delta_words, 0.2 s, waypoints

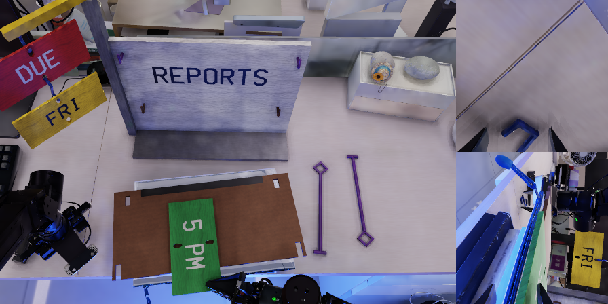R -6 782 147, -93 26 27, -25 -97 7, 28. L -352 882 271, -10 99 7, -69 -1 -72, 43. Camera 899, 2 87 50, 100 -3 0

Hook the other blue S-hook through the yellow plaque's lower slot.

R left 1 up 3 tipleft 1 close 28 L left 2 down 8 away 3 tipaway 0 open 1
